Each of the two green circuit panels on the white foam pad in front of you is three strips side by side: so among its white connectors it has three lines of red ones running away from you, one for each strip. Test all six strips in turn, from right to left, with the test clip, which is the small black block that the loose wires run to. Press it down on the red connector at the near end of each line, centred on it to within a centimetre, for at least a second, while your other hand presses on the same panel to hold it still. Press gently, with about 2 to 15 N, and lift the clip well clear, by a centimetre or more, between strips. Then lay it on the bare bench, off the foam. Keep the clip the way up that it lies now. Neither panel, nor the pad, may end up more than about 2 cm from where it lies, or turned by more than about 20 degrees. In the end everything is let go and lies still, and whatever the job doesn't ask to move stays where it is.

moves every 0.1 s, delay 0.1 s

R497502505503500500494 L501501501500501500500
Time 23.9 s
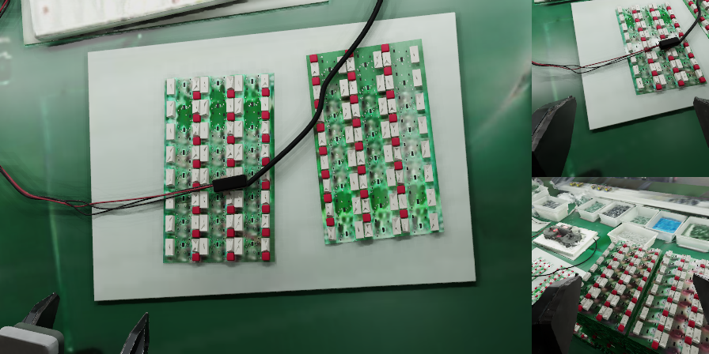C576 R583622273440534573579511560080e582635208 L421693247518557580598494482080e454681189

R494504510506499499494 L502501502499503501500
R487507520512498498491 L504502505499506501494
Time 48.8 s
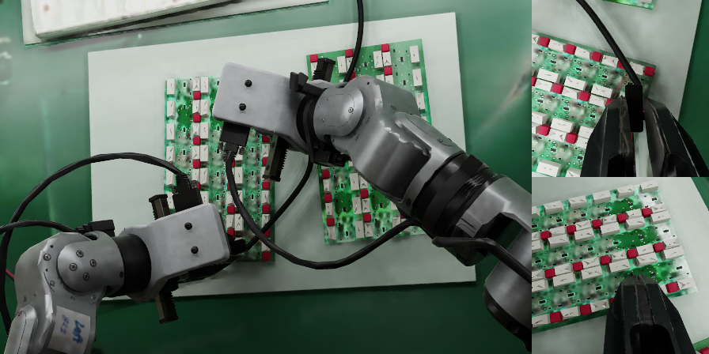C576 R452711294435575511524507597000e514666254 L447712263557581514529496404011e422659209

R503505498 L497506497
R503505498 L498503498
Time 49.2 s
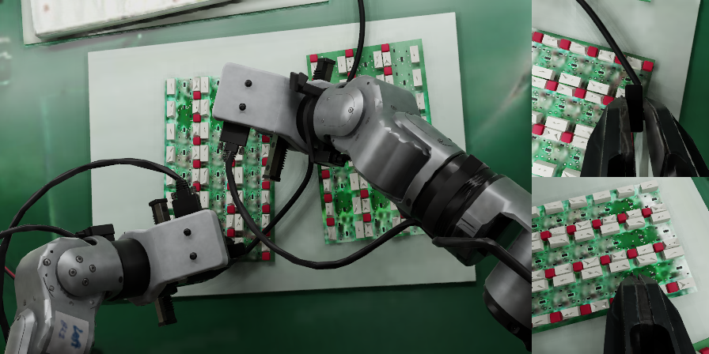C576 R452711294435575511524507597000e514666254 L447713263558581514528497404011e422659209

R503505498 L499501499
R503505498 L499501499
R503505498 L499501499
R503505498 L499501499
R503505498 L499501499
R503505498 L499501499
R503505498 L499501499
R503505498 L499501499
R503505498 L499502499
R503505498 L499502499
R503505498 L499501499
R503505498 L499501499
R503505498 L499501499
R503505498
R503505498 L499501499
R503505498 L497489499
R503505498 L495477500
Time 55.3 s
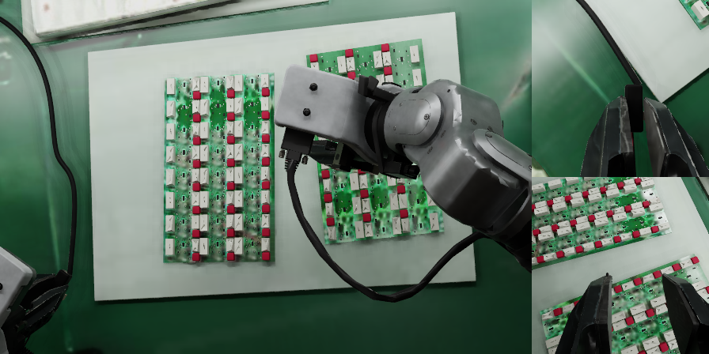C576 R468700290438578511526507596035e530673253 L403709253532582547586496449011e422653199

R498497500 L485507501502492500490
L492516502501496500490
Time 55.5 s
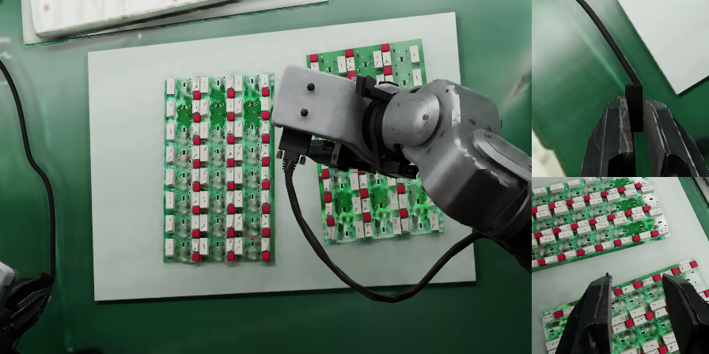C576 R468699290438577511526507596035e529673253 L399710253528582550589497455011e422654199

L497518500
L498514496
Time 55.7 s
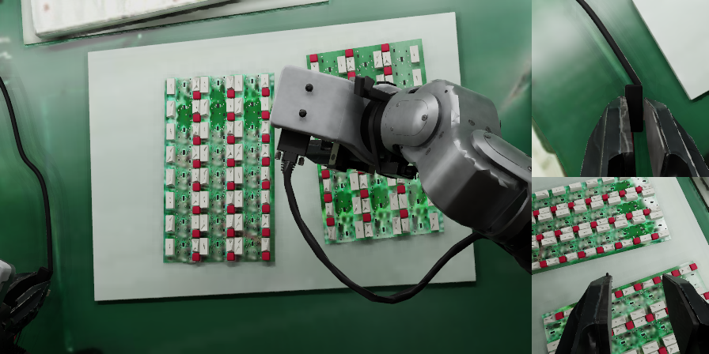C576 R467699290437577511525506597035e529673253 L398713254527581552591497458011e422657200

L498508497
L498505500
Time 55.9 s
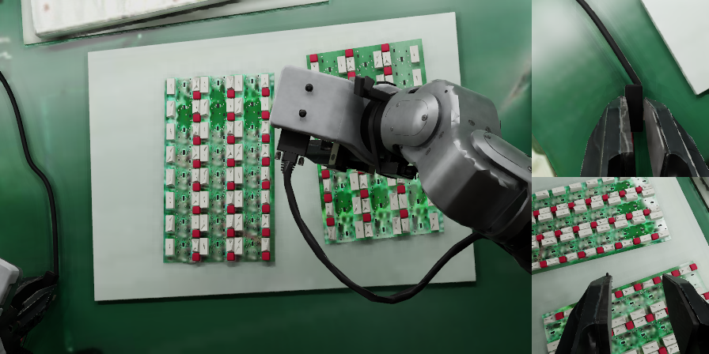C576 R467699290437577511525506597035e529673253 L398716253527582551591497458011e423658201

L498502500
hold
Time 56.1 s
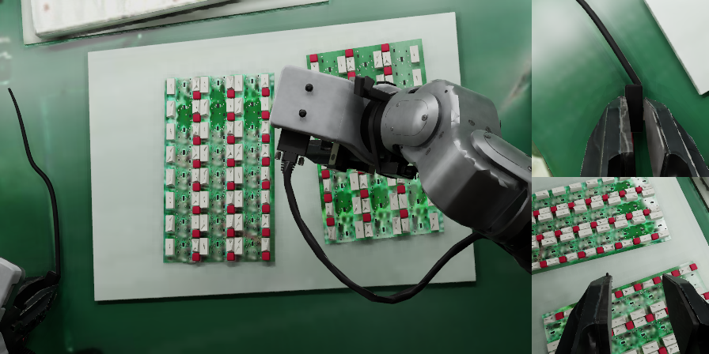C576 R467699290437577511525506597035e529673253 L398716253527581551591497458011e423659202

hold
hold
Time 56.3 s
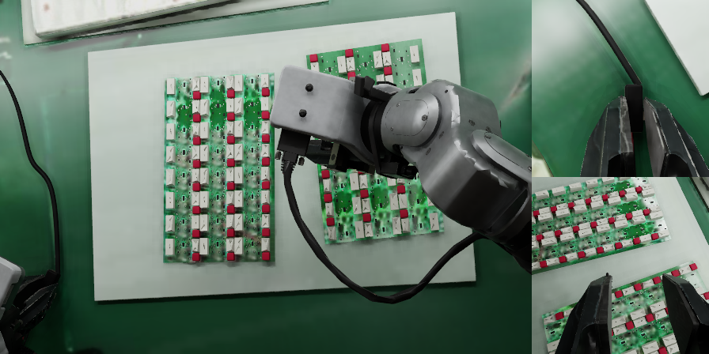C576 R467699290437577511525506597035e529673253 L398716253527581552590497457011e423659202

L499499499500500500526
L499499499500500500526
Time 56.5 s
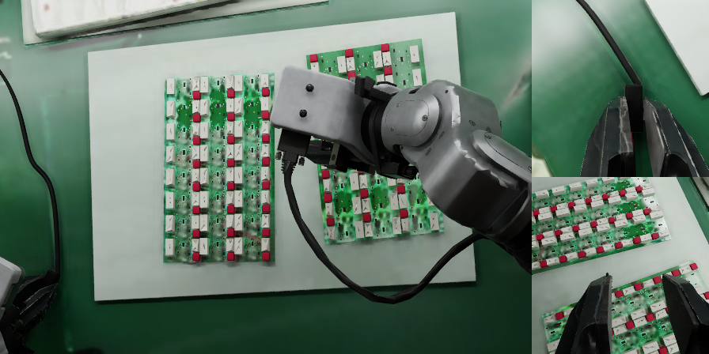C576 R467699290437577511525506597035e529673253 L398717253527581552590497457013e423659202

L499499500500500500520
hold
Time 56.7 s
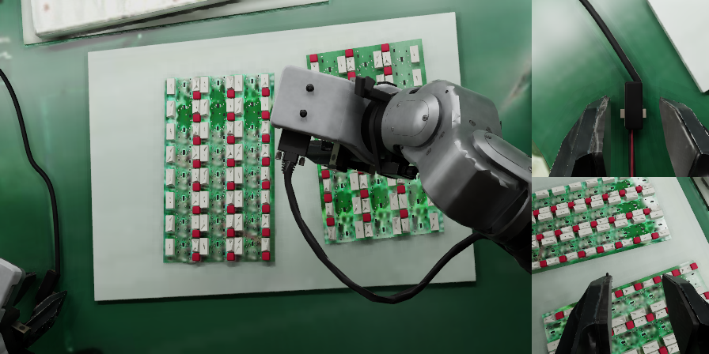C576 R467699290437577511525506597035e529673253 L398717253527582551590497457034e423659202

L500498501
L500498502
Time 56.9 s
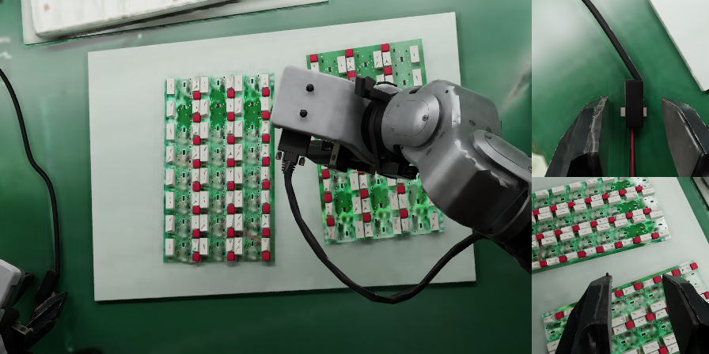C576 R467699290437577511525506596035e530673253 L398717253527582551591497458035e423659202

L500498502
L499489501
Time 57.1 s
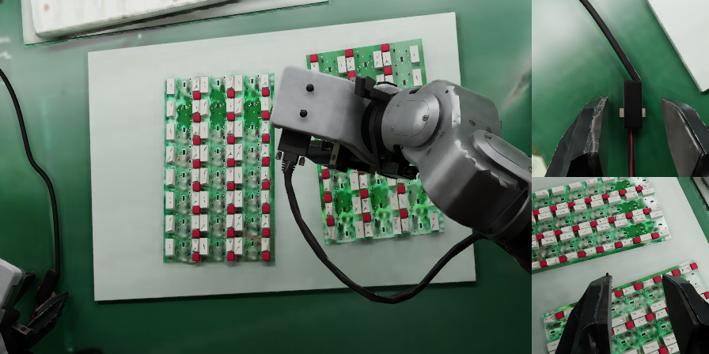C576 R467699290437577511525506596035e530673253 L398717253527582551590497457035e423659202

L499479501
L498467498
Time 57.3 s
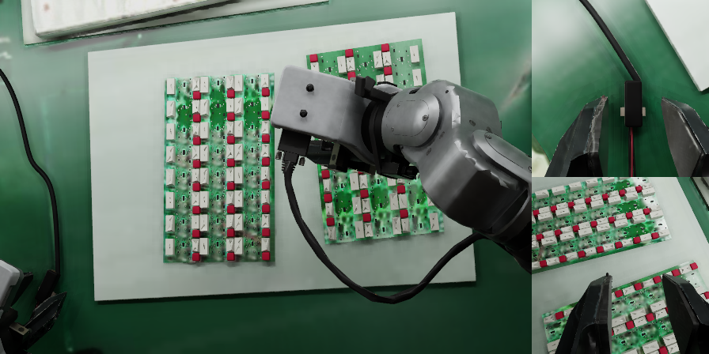C576 R467699290437577511525506596035e530673253 L398715252527582550590497457035e423658201

L498461497
L497465497
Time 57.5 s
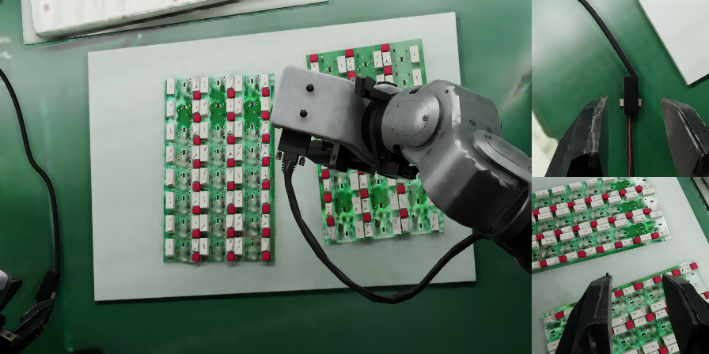C576 R467699290437577511525506596035e530673253 L397710251526583549590497457035e422653199

L497471499504500499500
L498483501504499499500
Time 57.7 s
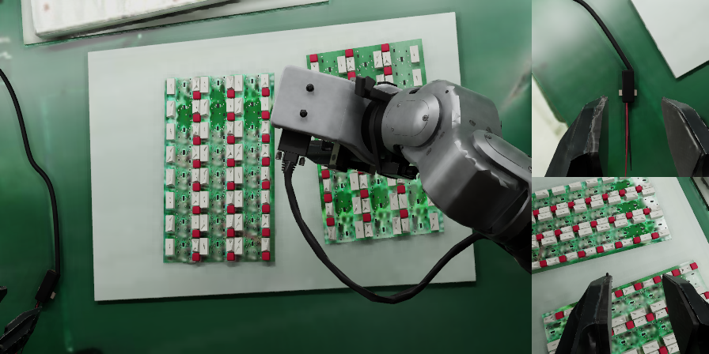C576 R467699290437577511525506596035e530673253 L396705249527583549590497457035e421649197

L498491502
L499496503
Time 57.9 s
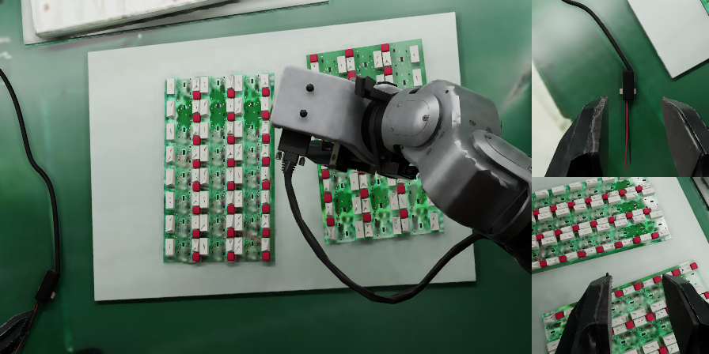C576 R467699290437577511525506596035e530673253 L396702249527582551591497458035e421648196

L499499501
hold
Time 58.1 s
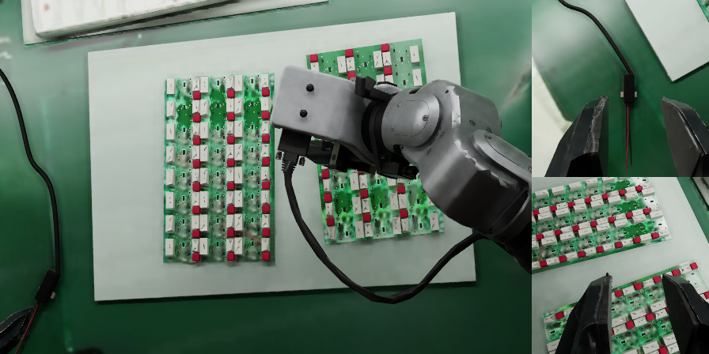C576 R467699290437577511525507596035e530673253 L396702249527581552591497458035e421648196

hold
hold
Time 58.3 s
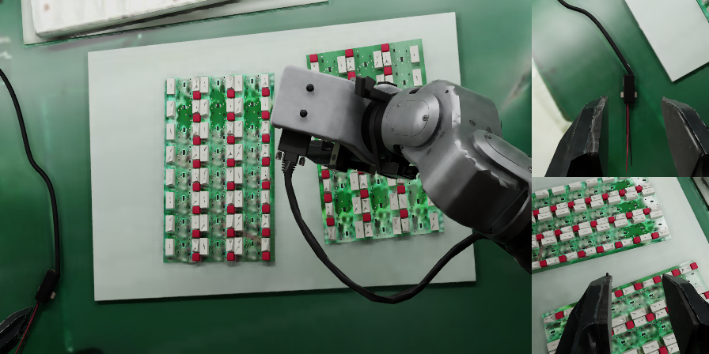C576 R467699290437577511525507596035e530673253 L396702249527581552591497458035e421648196

hold
hold
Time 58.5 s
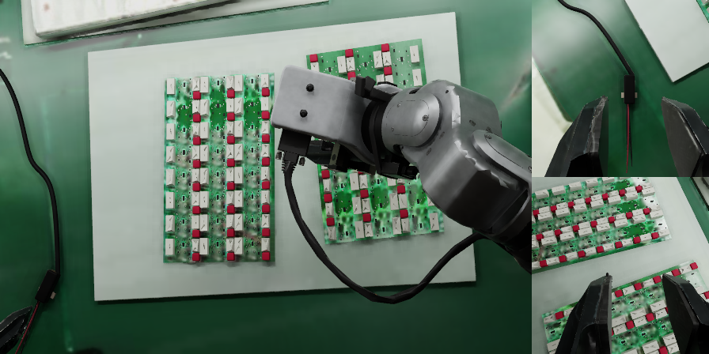C576 R467699290437577511525507596035e530673253 L396702250527581552591497458035e421648196

hold
hold
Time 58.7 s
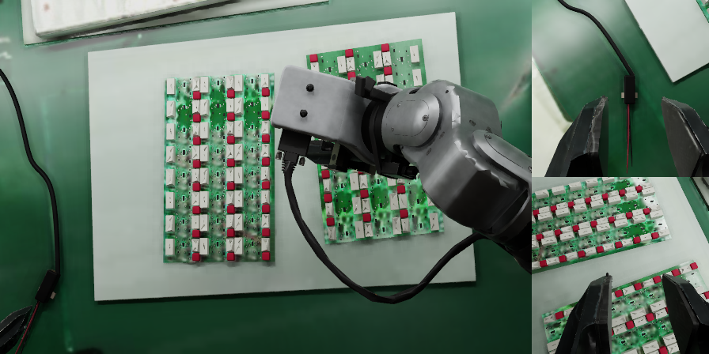C576 R467699290437577511525507596035e530673253 L396702250527581552591497458035e421648196

hold
hold
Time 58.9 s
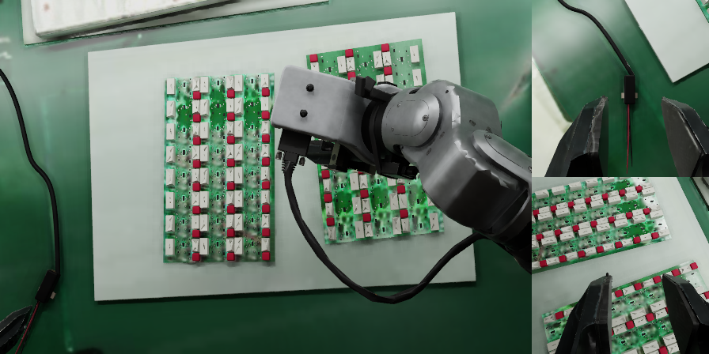C576 R467699290437577511525507596035e530673253 L396702250527581552591497458035e421648196

hold
hold
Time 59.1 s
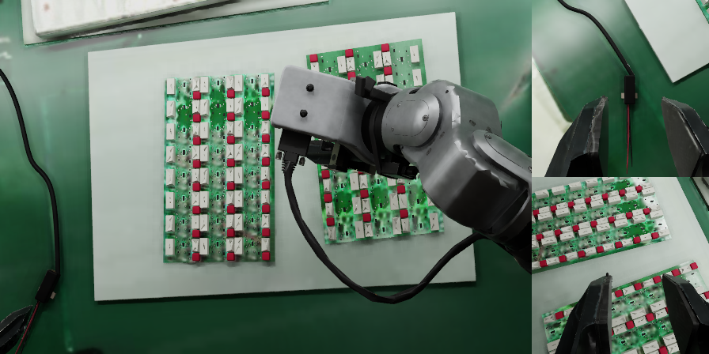C576 R467699290437577511525507596035e530673253 L396702250527581552591497458035e421648196

done
